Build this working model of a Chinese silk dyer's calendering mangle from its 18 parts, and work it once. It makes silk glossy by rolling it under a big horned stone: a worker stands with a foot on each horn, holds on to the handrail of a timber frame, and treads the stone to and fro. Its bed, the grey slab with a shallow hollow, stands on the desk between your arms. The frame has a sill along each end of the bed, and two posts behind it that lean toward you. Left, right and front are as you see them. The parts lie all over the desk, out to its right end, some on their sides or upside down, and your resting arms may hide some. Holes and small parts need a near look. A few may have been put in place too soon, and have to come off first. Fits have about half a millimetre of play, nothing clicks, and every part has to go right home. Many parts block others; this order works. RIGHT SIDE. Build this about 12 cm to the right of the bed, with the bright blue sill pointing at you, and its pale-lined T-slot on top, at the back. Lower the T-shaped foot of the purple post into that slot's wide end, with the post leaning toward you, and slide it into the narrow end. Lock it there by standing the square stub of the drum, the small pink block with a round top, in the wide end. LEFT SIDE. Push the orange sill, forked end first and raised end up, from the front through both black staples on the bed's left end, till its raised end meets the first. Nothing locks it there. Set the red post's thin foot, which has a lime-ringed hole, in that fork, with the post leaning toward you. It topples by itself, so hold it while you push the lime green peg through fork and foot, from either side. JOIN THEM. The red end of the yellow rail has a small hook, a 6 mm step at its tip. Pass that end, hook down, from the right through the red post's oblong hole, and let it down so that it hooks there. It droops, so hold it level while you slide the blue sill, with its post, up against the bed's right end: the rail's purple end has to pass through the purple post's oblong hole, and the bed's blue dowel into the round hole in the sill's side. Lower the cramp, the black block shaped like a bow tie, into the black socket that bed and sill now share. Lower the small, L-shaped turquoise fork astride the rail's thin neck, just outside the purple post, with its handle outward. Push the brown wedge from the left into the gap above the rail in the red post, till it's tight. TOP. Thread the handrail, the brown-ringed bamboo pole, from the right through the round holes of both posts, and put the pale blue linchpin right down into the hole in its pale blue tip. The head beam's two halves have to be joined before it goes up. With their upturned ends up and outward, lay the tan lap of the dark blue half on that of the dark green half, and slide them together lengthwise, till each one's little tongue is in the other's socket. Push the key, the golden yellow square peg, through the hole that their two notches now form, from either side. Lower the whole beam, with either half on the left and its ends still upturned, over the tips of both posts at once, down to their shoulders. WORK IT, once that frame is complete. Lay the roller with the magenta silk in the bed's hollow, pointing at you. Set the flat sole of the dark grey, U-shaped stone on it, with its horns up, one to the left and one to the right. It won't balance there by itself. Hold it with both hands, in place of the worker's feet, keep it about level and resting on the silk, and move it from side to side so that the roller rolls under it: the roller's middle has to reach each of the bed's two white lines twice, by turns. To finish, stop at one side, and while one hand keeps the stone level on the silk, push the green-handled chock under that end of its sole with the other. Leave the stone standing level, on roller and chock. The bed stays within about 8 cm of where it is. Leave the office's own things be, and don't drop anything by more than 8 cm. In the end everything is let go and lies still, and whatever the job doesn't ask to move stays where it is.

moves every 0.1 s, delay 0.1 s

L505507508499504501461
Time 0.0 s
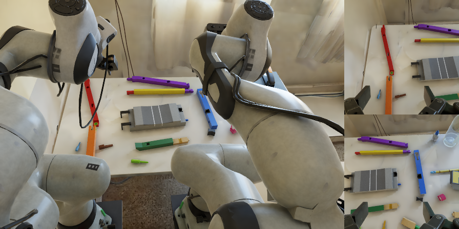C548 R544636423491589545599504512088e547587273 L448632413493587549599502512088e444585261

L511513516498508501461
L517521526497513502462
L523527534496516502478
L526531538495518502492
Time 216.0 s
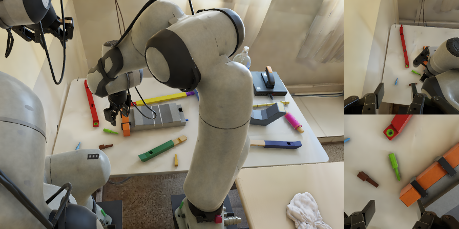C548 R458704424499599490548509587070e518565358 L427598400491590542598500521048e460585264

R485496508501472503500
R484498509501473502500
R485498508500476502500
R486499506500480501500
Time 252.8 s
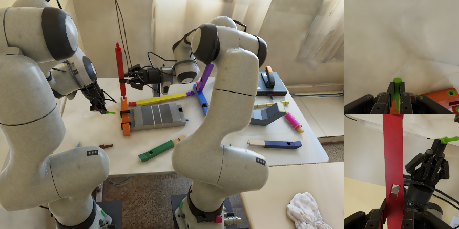C548 R455681468402500481519525405026e549594403 L437715447525597502504497600013e430569362

L492520543497489501490
L492520540497490501490
L493520535497490501490
L493519533497491501490
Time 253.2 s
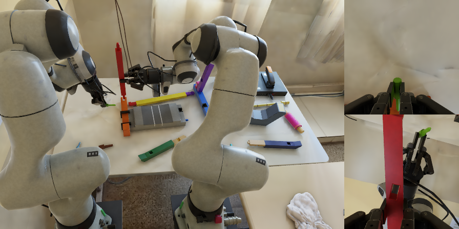C548 R455681468402500481519525405026e549594403 L434716459526596504492498600013e428574369

L494518530497492501490
L495518524498494501490
L499520518498495502490
L503522513497496502490
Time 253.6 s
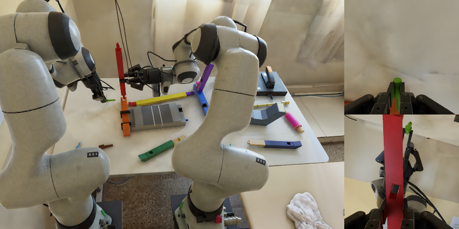C548 R455681468402500481519525405026e549594403 L433717466527596506485498599013e427577373

L505523511497497502490
L506523511498497502490
L505523511498498502490
L504523511498497502490
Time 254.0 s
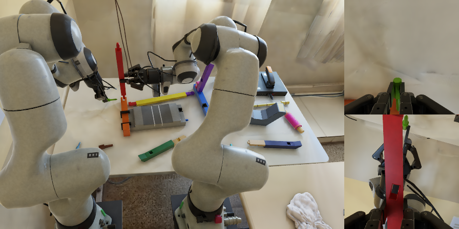C548 R455681468402500481519525405026e549594403 L435718469527596506483499599013e427579375

L503522510498497503490
L501521508499498503490
L499519507499498503490
L498518506499499503490
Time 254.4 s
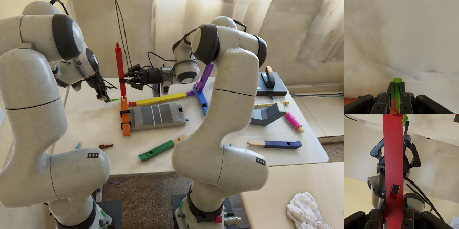C548 R455681468402500481519525405026e549594403 L436720470528596505482500598013e427580377

L497517506499499503490
L498517506499499503490
L499516505
L500512504
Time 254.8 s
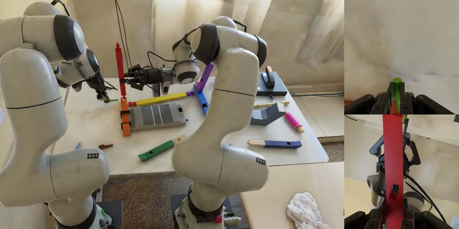C548 R455681467402500481519525405026e549594403 L436722470526596505482500598013e428581378

L500507503
hold
L498497500
L499495498
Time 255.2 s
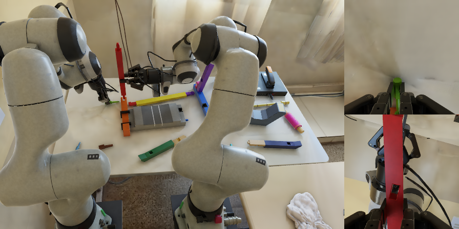C548 R455681467402500481519525405026e549594403 L436725472525597505481500598013e428584380

L500496497
L500496496
L500496496
L500496496
L500496496
L500496496
L500497496
L501498495
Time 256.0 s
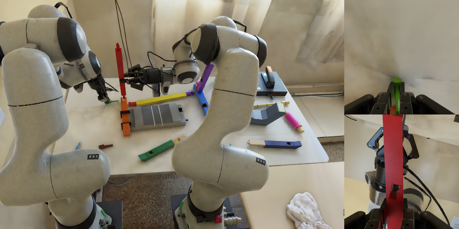C548 R455681467402500481519525405026e549594403 L436724472525597505481499598013e428584380

L501499495
L500500496
L500500498
hold
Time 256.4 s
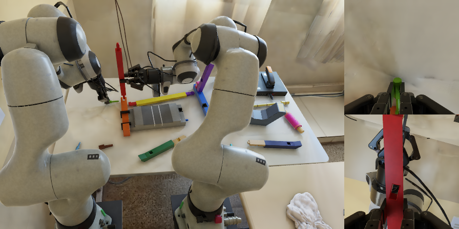C548 R455681467402500481519525405026e549594403 L436724471525597505481500598013e428583380

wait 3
R499502500
R499504500500500501490
R499506500
R499507500
R499506500
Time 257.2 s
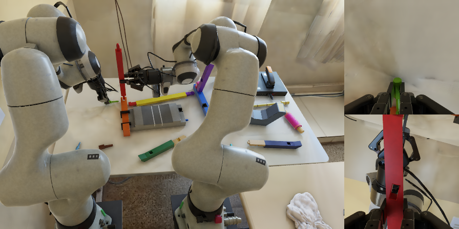C548 R455682467402499481519525405026e549594403 L435724471525597505481500598013e428583379

R499503501
R499501502
R499500502
R499500502
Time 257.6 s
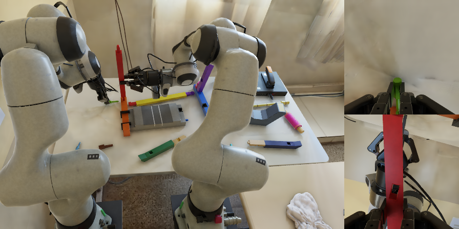C548 R455683467402499481518525405026e549595404 L435724471525597505481500598013e428583379

hold
hold
hold
hold
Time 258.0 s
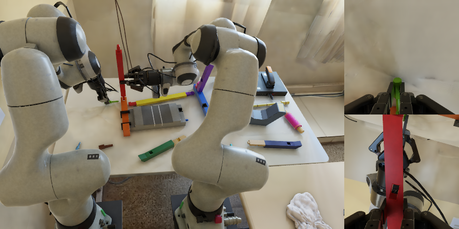C548 R455683468402499481518525405026e549595404 L436724471525597505481500598013e428583379

R500503499
R500505499
R500508499
R500510500
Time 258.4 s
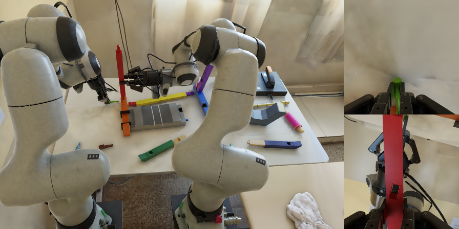C548 R454684468402498481518525405026e549596404 L436724471525597505481500598013e428583379

R500510500
R500508499
R500506499
R500504498
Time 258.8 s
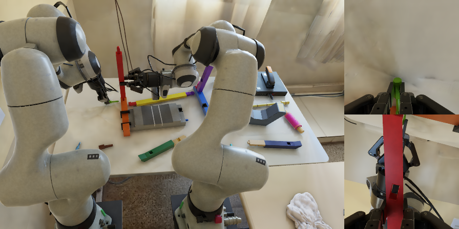C548 R454686468402498481518524405026e549597405 L436724471525597505481500598013e428583379

R501503498
R501502498
R501502498
R501502498
R501502498
R501502498
R501502498
R501502498
R501501498
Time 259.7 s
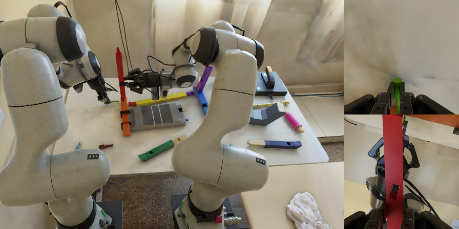C548 R454686468402498481518525405026e549598405 L436724471525597505481500598013e428583379

hold
hold
hold
hold
hold
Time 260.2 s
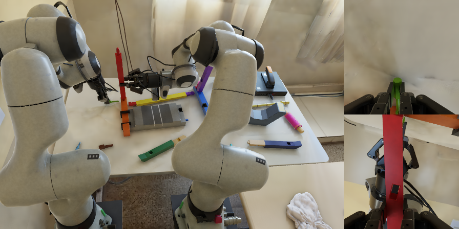C548 R454687468402498481518525405026e549598405 L436724471525597505481500598013e428583379

hold
R501502499
R501505498
R501505498
R501507498
R501509498
R501509498
R501508498
R501507498
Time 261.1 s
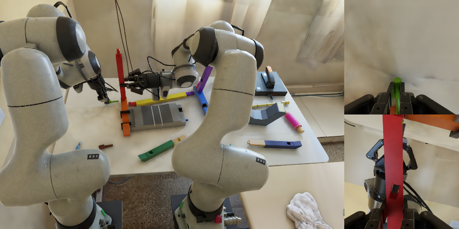C548 R454687467402499480519525405026e549598405 L436724471525597505481500598013e428583379

R500506499
R500506499
R500506499
R500505499
R500504499
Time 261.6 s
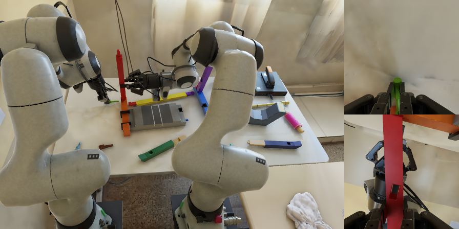C548 R455689467402499480519525405026e549598406 L436724471525597505481500598013e428583379

hold
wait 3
L503500500
L505501501
L507501501
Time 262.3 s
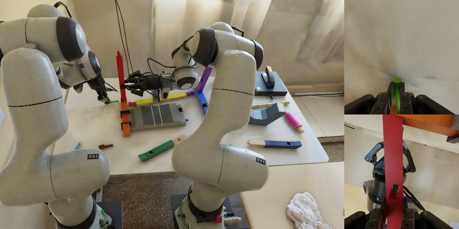C548 R455690467402499480519525405026e549599406 L436724471525597505481500598013e428583380

L508501501
L507501502
L507501502
L505501502
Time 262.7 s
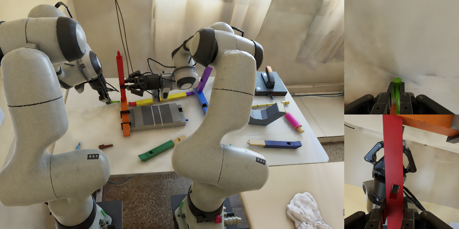C548 R455690467402499480519525405026e549599406 L437724471526597505482500598013e428583380

L504500502
L503500502
L503500502
L503500501
L503501501
L502501501
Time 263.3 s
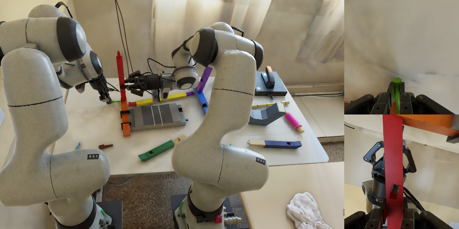C548 R455690467402499480519525405026e549599406 L438724472526596505482500598013e428583380

hold
L502501501
L503500501
L505500501
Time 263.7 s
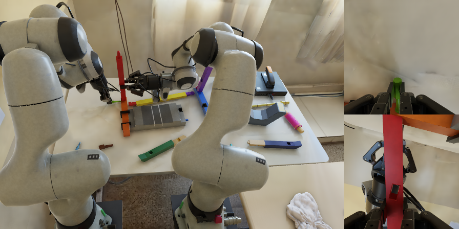C548 R455690467402499480519525405026e549599406 L439724472525597505482500598013e428583380

L506500501
L507500501
L509499501
L508499501
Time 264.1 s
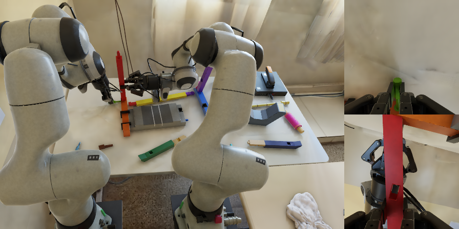C548 R454689467402499480519525405026e549599406 L441725472525597505481500598013e429584380

L507499501
L506499501
L506499501
L509499502
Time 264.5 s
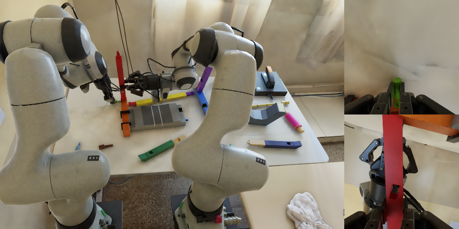C548 R454689466402499480519525405026e549599406 L443725472525597505481500598013e430584381

L511499502
L510499502
L508499502
L507499502
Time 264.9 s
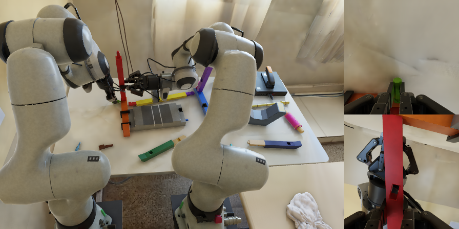C548 R454689466402499480519525405026e549599406 L446724473525597505481500598013e431584381

L505500501
L506500501
L507500501
L507500502
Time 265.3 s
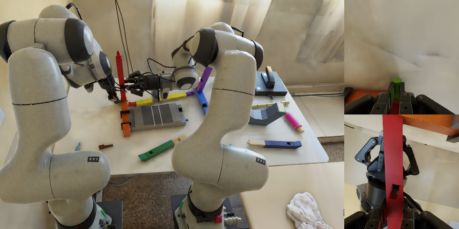C548 R454689467402499480519525405026e549599406 L447724473525597505481500598013e432584381

L510500502
L513500503
L514500503
L514500503
L514499503
L500500500
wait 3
R500499501500501500521 L500500500500500500521
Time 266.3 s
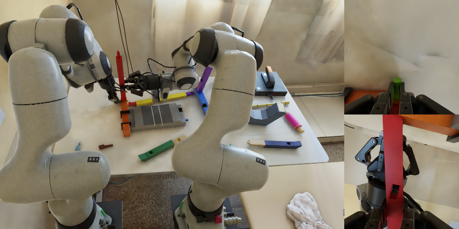C548 R455689467402499480519525405026e549599406 L447725473525597505481500598013e432584381

R500499501500501500521 L500500500500500500521
R500499500500501500521 L500500500500500500521
R500499500500500500513 L500500500500500500512
R499500497
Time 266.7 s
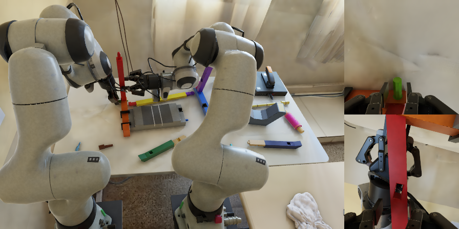C548 R455689468402499481518525405047e549599406 L447725473525597505481500598034e433584381

R498501496
R498501496
R499501497
R499502497
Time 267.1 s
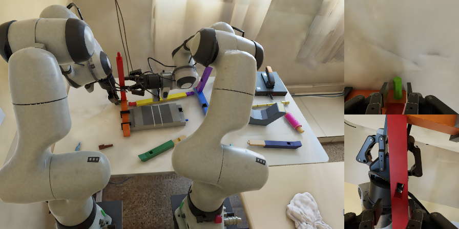C548 R455689467402499481518526405047e549599406 L447725473525597505481500598034e433584381

R500502497
R500502497
R500501498
hold
hold
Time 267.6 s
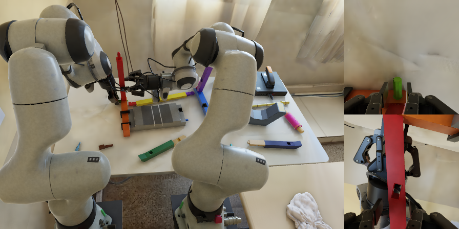C548 R455689467402498481518525405047e549599406 L447725473525597505481500598034e432584381

hold
R503495499 L496490499
R506490498 L494480499
R510487498502500498518 L491466498
R514484497503501495518 L489453494
R515485496503501494517 L490453491
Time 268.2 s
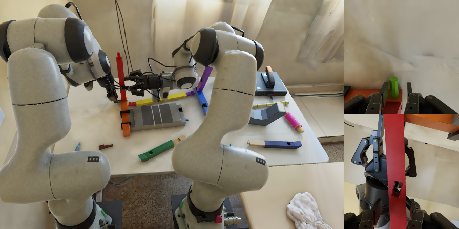C548 R455688467402498480518525405055e549598405 L446722475525597506480499598034e432583380

R514501497504501487500 L493463489
R511519498505502480500 L496477488
R511532500505502474500 L499489487
R511537499504501470500 L500495486
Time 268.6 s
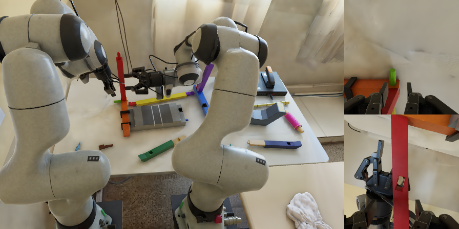C548 R458688468402508484518526405065e549593402 L444712476525597506480499598034e432579376

R516535499504499468500 L500495486
R521531501504499468500 L499495487
R530524504503498468500 L499494489
R537519506503498468500 L499493491
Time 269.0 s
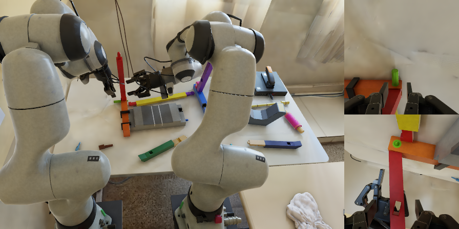C548 R461699470407535487522523405065e543588399 L444713474525597505481500598034e432579376

R543514508503498468500 L498494494
R546511510503498469500 L498496497
R547510511503498469500
R547510511503499469500
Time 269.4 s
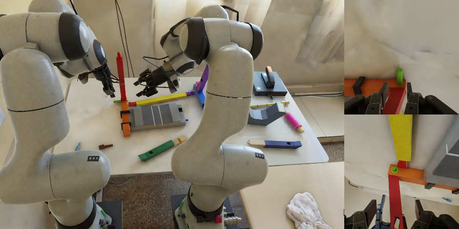C548 R472704473421560487528516405065e539583394 L444711472525597505481500598034e432577374

R545510512503499470500 L501503502
R540509511503499472500 L502503502
R532506509503498477500 L502502503
R526507509504498478500 L501502503
